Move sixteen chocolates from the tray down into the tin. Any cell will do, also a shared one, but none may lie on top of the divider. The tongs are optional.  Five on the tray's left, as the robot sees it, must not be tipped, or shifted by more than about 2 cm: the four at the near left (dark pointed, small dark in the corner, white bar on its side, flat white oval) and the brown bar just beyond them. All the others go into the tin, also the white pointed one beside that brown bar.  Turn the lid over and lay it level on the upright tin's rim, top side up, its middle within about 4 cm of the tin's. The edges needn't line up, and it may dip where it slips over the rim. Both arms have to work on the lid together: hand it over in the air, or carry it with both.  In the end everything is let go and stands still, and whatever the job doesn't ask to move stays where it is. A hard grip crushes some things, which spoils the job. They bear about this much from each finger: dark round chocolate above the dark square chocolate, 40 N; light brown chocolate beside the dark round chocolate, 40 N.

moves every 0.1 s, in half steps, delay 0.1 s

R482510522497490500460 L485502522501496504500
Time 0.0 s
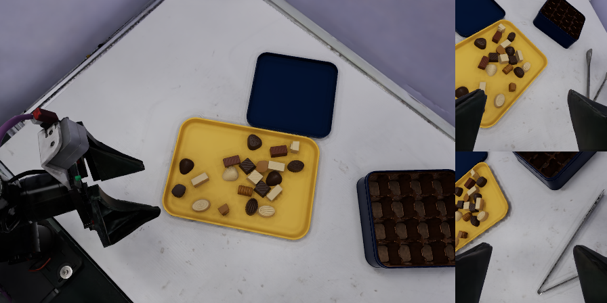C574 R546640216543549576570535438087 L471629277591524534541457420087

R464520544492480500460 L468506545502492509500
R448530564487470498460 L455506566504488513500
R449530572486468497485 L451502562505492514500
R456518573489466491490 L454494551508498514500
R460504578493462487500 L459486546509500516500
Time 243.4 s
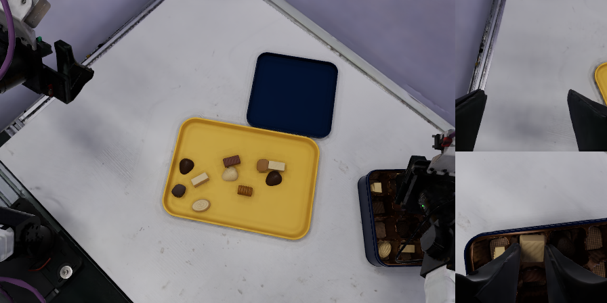C574 R585675288509567574599500488025 L431636334545552573586499448087

R495512491496502501506
R497506494
R507488505
R508488503
R508488503
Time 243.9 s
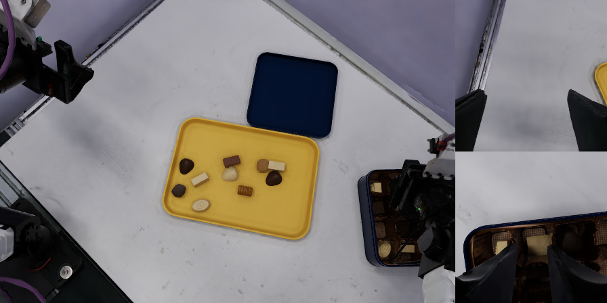C574 R584678286507569572599502488031 L431636334545552573586499448087

R507488505
R508458506507502493500
R510428507510502490500
R510400507516502488500
R510370507520502484500
R511344509526502481500
R512346516529502481500
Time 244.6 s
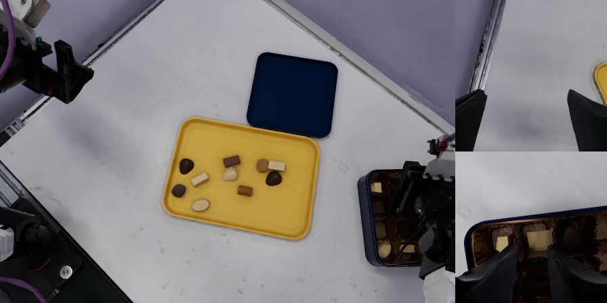C574 R583677285508571571599502488031 L431636334545552573586499448087

R515360519529500481500
R515356519531500480500
R513350518526500481500
R512356519525500483500
R512358522528500483500
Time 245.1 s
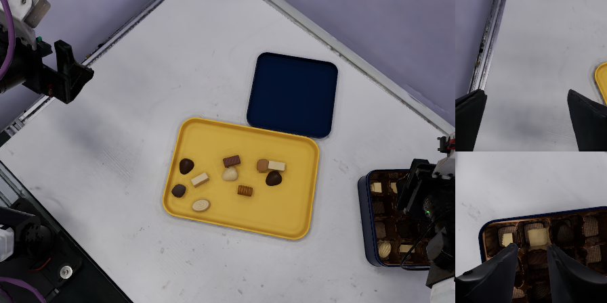C574 R583668284509568573599500488031 L431636334545552573586499448087

R516338523528502483500
R515348522528502483500
R516354523528502483500
R499352520526502484500
R481344518522502485500
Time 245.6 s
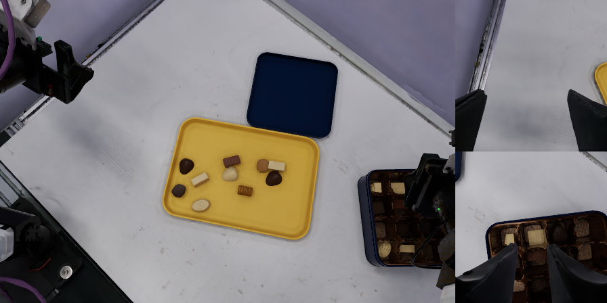C574 R584662285510567573599499488031 L431636334545552573586499448087

R484342521523502484511
R488350522526500484511
R468362519525502485509
R448372515522504488500
R426378517517504489500
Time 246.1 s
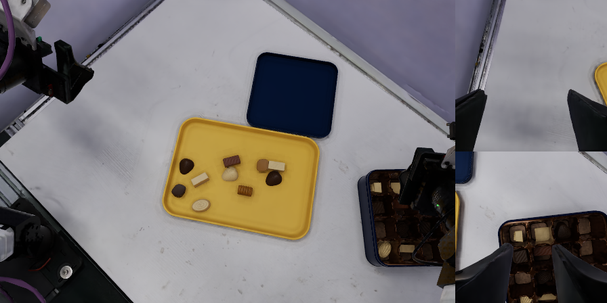C574 R580655285510569572599498488042 L431636334545552573586499448087

R407384518516504491500
R406400513513506493500
R415418508512508495500
R422432504510512496500
R423436505510512496500
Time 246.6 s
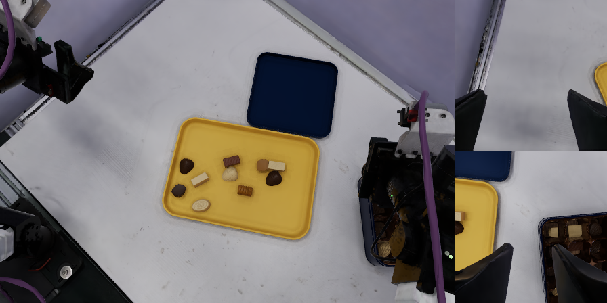C574 R561651286509572569600497491042 L431636334545552573586499448087

R423438508511512498500
R423438511511512498500
R423442511511512498500
R426446511511512498500
R426452511513514499500
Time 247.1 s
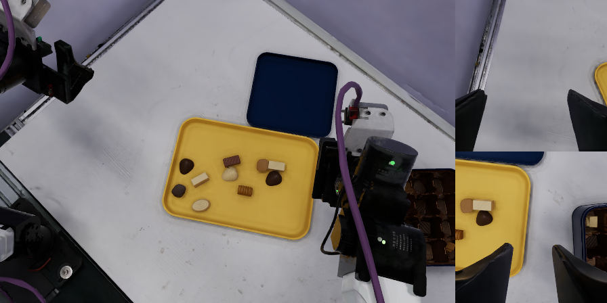C574 R544656285509578562599497490042 L431636334545552573586499448087

R427456513513514499500
R429456514513514499500
R429456517514514501500
R427462518513514502500
R427472518511514503500
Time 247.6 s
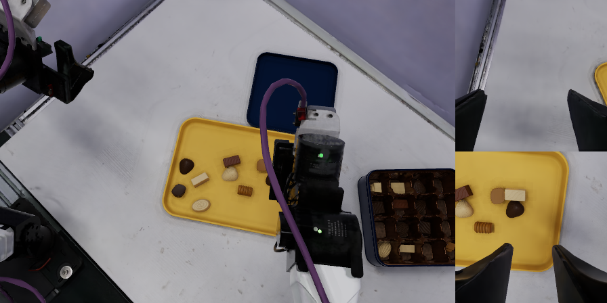C574 R528660284509582556599497488042 L431636334545552573586499448087

R426482520510514502500
R424492521508512503500
R434508523507512502500
R444516525507512502500
R469502526511512500500
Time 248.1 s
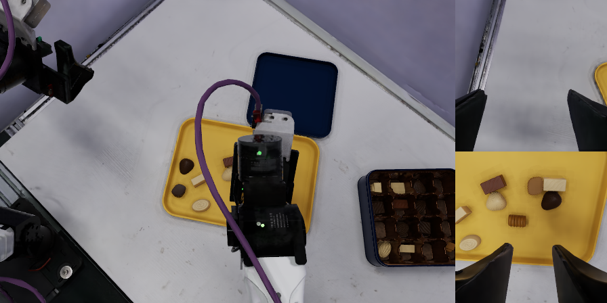C574 R512664283509585552599498486042 L431636334545552573586499448087

R481502526514512501500
R489500529517512501500
R492492535520510501500
R488490541523508501500
R488488543523506501500
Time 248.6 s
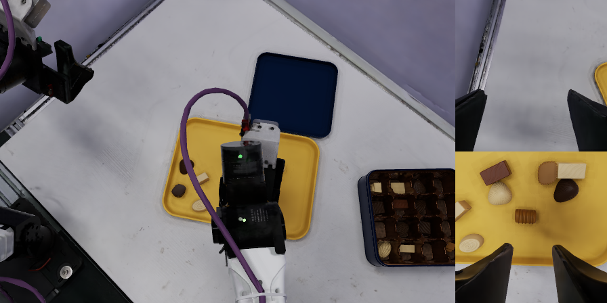C574 R508672281510588547599497484042 L431636334545552573586499448087

R491482544524506500500
R494482544524506500500
R494480544524506500500
R494478544524506500500
R494476544523506501500
